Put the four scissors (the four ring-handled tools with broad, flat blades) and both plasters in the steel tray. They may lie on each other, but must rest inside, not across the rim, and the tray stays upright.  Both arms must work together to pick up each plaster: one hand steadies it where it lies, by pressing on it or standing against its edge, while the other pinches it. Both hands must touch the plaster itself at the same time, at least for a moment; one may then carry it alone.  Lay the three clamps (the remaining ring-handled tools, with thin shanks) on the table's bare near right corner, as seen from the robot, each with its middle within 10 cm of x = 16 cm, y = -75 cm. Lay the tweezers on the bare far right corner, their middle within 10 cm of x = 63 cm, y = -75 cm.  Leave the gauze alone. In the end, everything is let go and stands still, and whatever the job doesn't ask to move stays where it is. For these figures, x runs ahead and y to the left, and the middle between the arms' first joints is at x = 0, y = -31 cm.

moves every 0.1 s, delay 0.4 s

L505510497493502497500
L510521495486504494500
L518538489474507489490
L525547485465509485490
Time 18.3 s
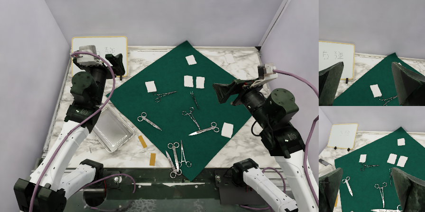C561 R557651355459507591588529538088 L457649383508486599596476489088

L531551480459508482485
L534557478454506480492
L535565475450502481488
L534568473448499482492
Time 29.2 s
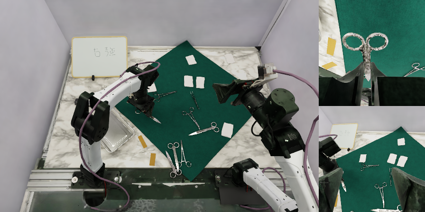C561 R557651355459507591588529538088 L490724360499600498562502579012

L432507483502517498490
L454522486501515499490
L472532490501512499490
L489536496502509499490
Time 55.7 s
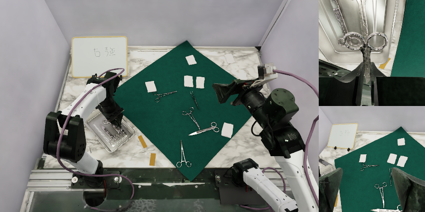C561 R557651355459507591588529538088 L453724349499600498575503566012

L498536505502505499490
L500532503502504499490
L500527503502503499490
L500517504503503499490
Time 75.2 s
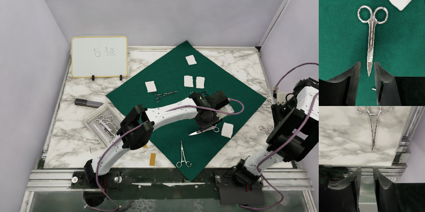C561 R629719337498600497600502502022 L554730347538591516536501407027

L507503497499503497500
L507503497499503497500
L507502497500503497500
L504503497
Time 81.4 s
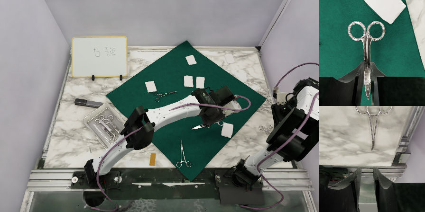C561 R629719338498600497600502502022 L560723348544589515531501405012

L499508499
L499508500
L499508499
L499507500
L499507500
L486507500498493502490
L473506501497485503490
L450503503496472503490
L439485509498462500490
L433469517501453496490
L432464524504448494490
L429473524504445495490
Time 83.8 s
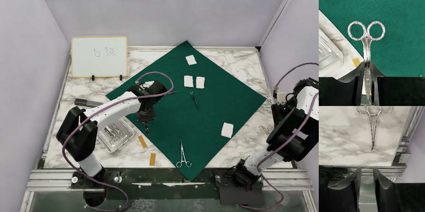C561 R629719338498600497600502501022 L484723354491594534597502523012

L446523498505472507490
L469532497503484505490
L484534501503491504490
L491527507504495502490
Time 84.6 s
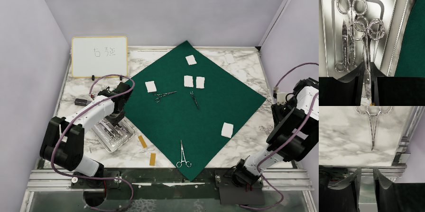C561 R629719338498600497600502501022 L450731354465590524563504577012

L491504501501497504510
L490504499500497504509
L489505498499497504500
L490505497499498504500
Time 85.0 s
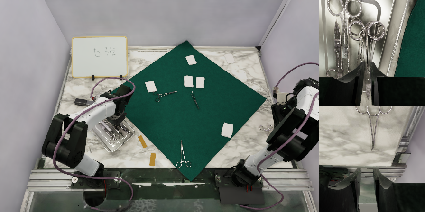C561 R629719338498600497600502501022 L451736356466590527562501578012

L493504498499498503500
L497502498
hold
hold
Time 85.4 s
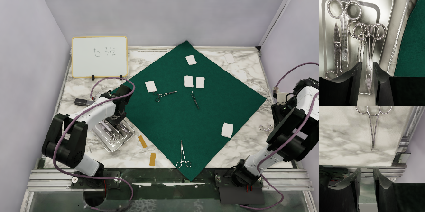C561 R629719338498600497600502501022 L450736356464589527561500579022

hold
hold
R487501504500490500506 L501479499
R475501508500480500506 L501458499
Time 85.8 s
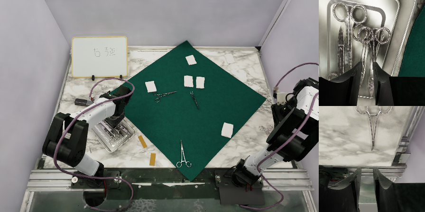C561 R629719338498600497600502501022 L448737356462588526560502580022

R455502513500464500505 L501446500
R441503514500453500500 L502440500
R433502514501446500500 L500453494
R433502515502444500500 L498468488
R434504513501443500500 L497481489
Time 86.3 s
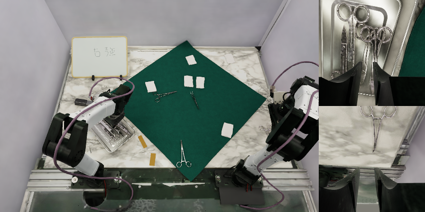C561 R626719340498600496599502510027 L448733356461589525560504580022

R434505510501443500500 L499485494
R436506505501443500500 L501486499
R438505501501443500500 L502485502503501498500
R441505495501443500500 L503486503503501498500
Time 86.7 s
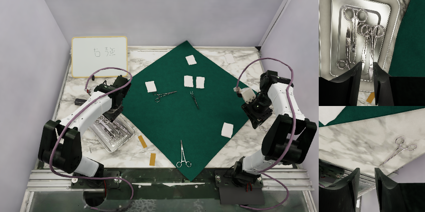C561 R605720345500600496580503560028 L448722356461588526560502580022

R443505492501443500500 L503486504504501498500
R446506486501442500500 L503487504503501498500
R448506482501442500500 L502492502
R450506477501441501500 L501498500
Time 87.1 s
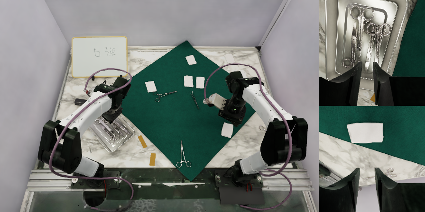C561 R584721347501600496534503594028 L447721354460589524560505580022

R452505473501441501500 L501502499
R453506468501441501500 L501502499
R453506463500441500500 L501502499
R452507459500441500500 L501502499
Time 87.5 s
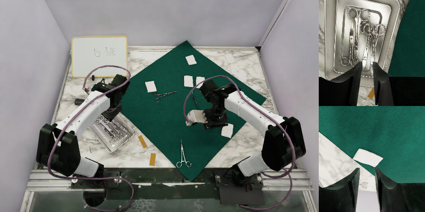C561 R568723344503600497484503599028 L448718355462588527560501580022

R452508457500441500500 L501502499
R454509458500445500500 L500502499
R455511459500449500500 L501502499
R468517470500459499500 L501502499
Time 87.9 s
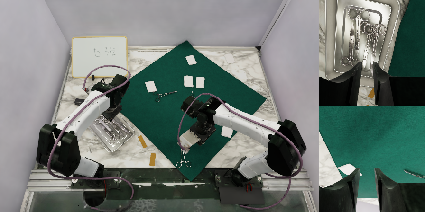C561 R551724333503600499426503567028 L448718355462588527560501580022

R478521480500468499500 L501502499
R490522492500480499500 L500502499
R498524496500488499500
R502519497500492498500
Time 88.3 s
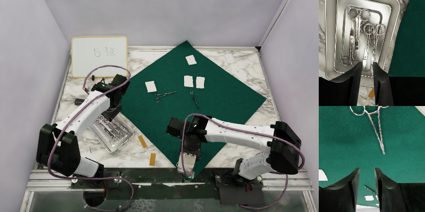C561 R536726321501600501402501519028 L448718355462588527560501580022

R503513497500494499500 L500502499
R503508497500495499500
R504507497500496498500
R506506496499497498500 L499502499
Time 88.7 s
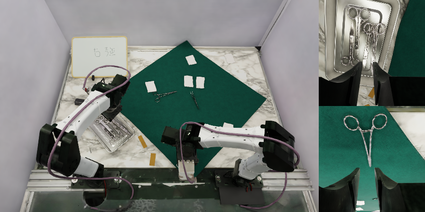C561 R532731319501600501400501501028 L448718355462589527560501580022

R507506496499497497500 L499502499
R506506496499497498500
R504503497 L499502499
R502501498 L499502499
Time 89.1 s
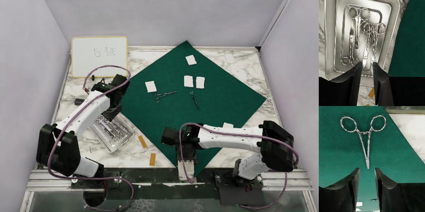C561 R531732319500600501400500499028 L448718355462589527560501580022

L499502499
L500501498
hold
hold
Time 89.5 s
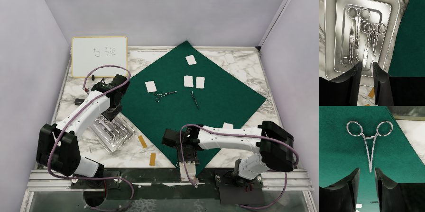C561 R532734319502600501400502497028 L448718355462589527560501580022

hold
R497502500
R495506499
R495509499
R497512499
R499514500
R499515500
R499515500
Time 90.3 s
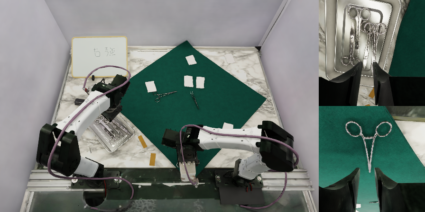C561 R532734319502600501400502496028 L448718355462589526560502580022

R499515500
R499515500
R499515501
R499515501
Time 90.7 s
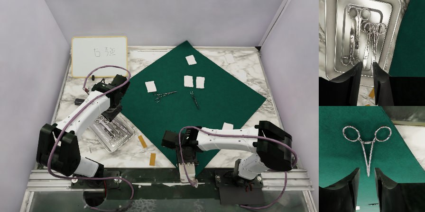C561 R531737318501600501400501496028 L448718355462589526560502580022

R499515500
R499511500
R499508501
R499506500
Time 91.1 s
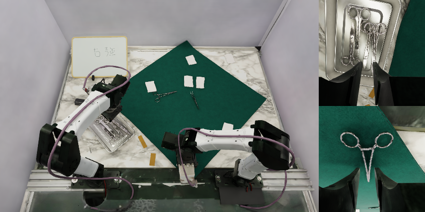C561 R532740318501600501400501496028 L448718355462589526560502580022

R500506500
R501506500
R502506500
R501506500499501498495
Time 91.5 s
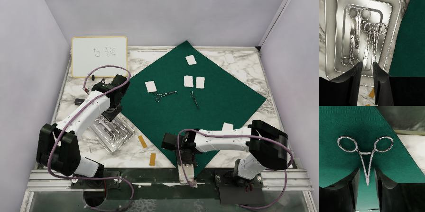C561 R531742318501600501400501496028 L448718355462589526560502580022

R501506500499501498495
R502505500499501498492
R503505499499501498492
R504505499499501497492
R506505499499501497492
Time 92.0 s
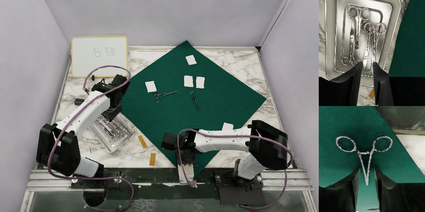C561 R531742318500600501400500495025 L448718355462589526560502580022

R506505499499501497493
R507505498499501496494
R508505498499501496495
R508505498499501496495
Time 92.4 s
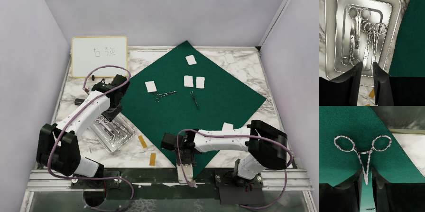C561 R530742319499600502400499495016 L448718355462589526560502580022

R508505498499501496495
R505499499498501496506
R503493500498501496500
R504481500499501496500
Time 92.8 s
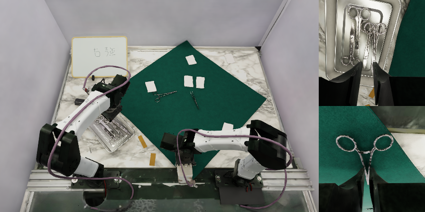C561 R529742319499600502400499495010 L448718355462589526560502580022

R504468499
R503453499
R501442500
R501450500501501503500
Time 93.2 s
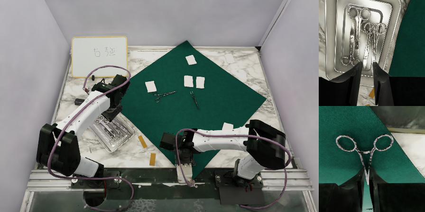C561 R529742319500600502400500495010 L448718355462589526560502580022

R503463500501501503500
R505478499
R503484499
R499484500501501503500
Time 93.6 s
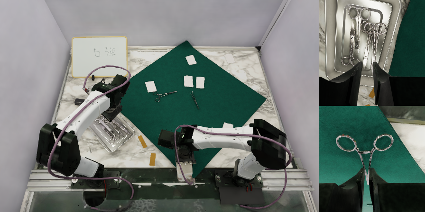C561 R530736319504600500400504495010 L448718355462589526560502580022

R498484501501501504500
R497485501501501504500
R496487501501500504500
R497493501
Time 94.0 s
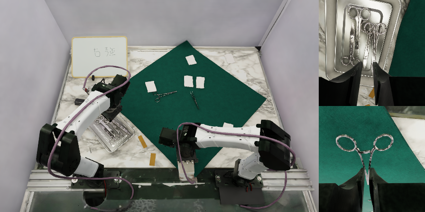C561 R531731318505600500400505495010 L448718355462589526560502580022

hold
R500502500
R500502500
R500502500
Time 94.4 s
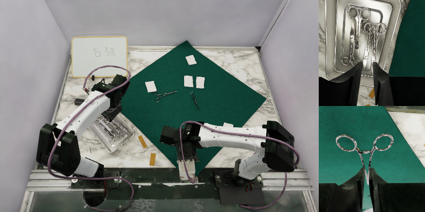C561 R530727319502600501400502496010 L448718355462589526560502580022

R500502500
R500502500
R500502500
R500502500
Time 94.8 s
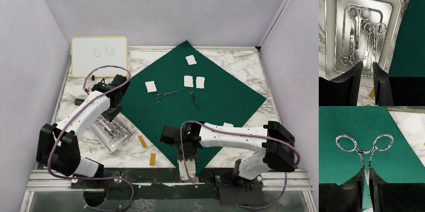C561 R531726319502600501400502496010 L448718355462589526560502580022

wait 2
R509502508500510500490
R519501516500521500490
R534501527500536500491
R545500534500547500491
R552499537500553500491
R555498538500556500491
R558500534500556500491
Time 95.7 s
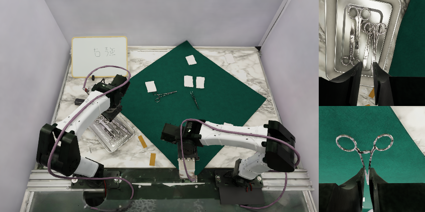C561 R533726321503600501400502506010 L448718355462589526560502580022

R559501529499556499491
R558501523499556500491
R556500519499556500491
R554500514499556500491
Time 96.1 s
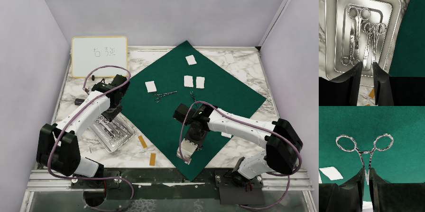C561 R547726334502600500417502556010 L448718355462589526560502580022

R552500510499556500491
R550500505499556500491
R548500503499557500491
R547500498500557500491
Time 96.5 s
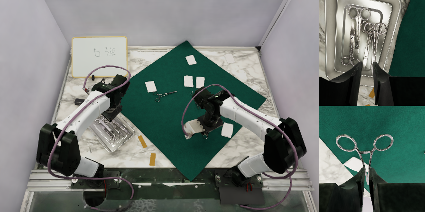C561 R565726343503600499461502592010 L448718355462589526560502580022

R546500495500557500491
R546500490500557500491
R546501485500556500491
R548501480500557500491
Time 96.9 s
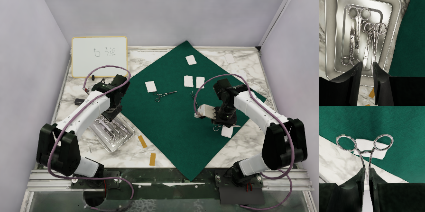C561 R579726345502600498510502599010 L448718355462589526560502580022

R551502476501557500491
R552504474500557500491
R551506474501555500491
R538517481501543500491
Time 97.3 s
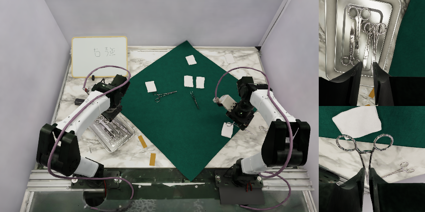C561 R594727343501600497563502578010 L448718355462589526560502580022

R527529488501531500491
R512539496500517500491
R504542501501508500491
R503535506503504499491
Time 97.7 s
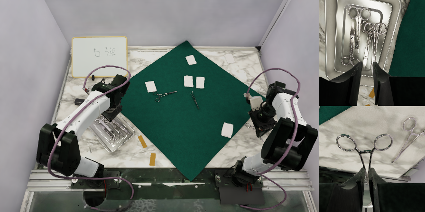C561 R613727335500600496598501522010 L448718355462589526560502580022

R504528508504503498491
R504518509504502498491
R504511507503502498491
R502507505502501499514
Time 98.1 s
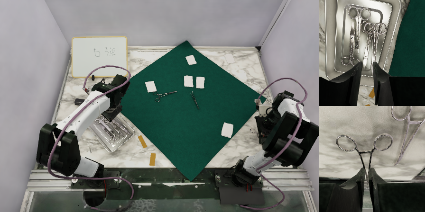C561 R617737332497600494600503503010 L448718355462589526560502580022

R501505503501501499511
R500505501500501500509
R500505500
R500505500
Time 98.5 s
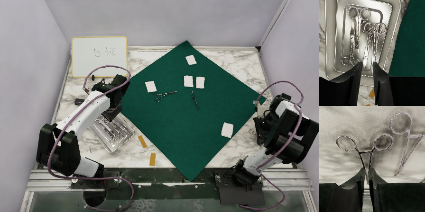C561 R618741333498600496600502503010 L448718355462589526560502580022

R499503500
R500502500
hold
hold
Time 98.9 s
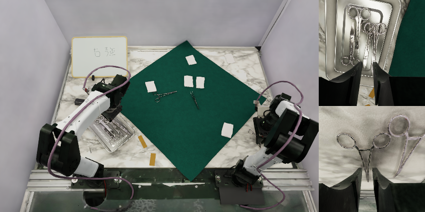C561 R618742334499600497600501502020 L448718355462589526560502580022

hold
hold
R499478499
R499456499
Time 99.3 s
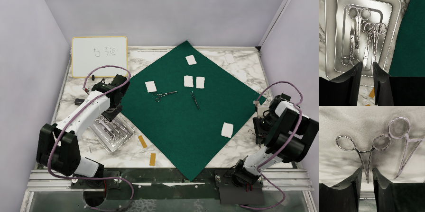C561 R618742334499600497600501502020 L448718355462589526560502580022

R491449504502499500500
R484449511505498500500
R461465518507496502500
R440479524507493504500
R430486531509492505500
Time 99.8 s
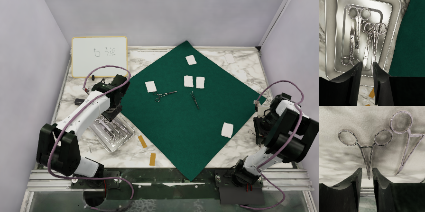C561 R618739334498600496600502501020 L448718355462589526560502580022

R428488535512494505500
R431490536513497505505
R432490541515498505505
R432490545516498505506
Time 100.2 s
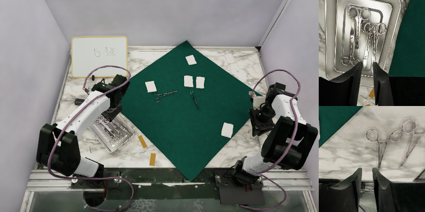C561 R607730340498600502600502510020 L448718355462589526560502580022

R431489549517497505500
R431489553518497505500
R430489555518497506500
R431488555519497506500
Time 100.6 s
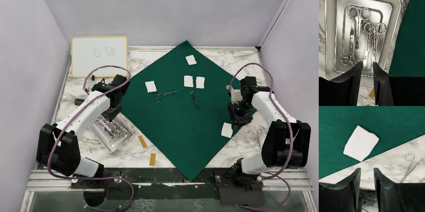C561 R588729347494600508598505519024 L448718355462589526560502580022

R431486556519497506500
R430485556520496505512
R429485557520496505512
R429485557520495505509
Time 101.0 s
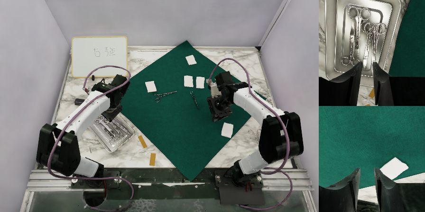C561 R564729359487598518595507529026 L448718355462589526560502580022

R429484557520495505500
R429483557520495505500
R428482556521495506500
R427481555521495506500
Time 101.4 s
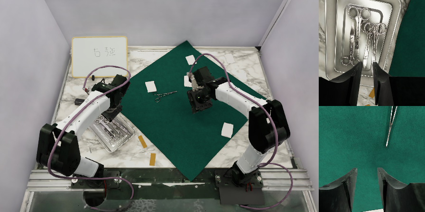C561 R542729371481594528592508538038 L448718355462589526560502580022

R427481554520494506500
R429481553519495506500
R432481551519495506500
R450488540516496504500
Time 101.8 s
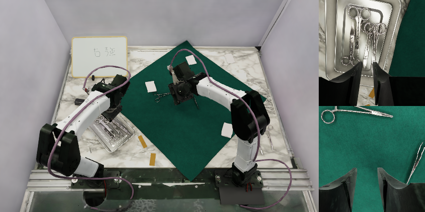C561 R524730382475590536589507545038 L448718355462589526560502580022

R466494530514497503500
R482498521512499502500
R490498518511500502500
R492493517510500502500
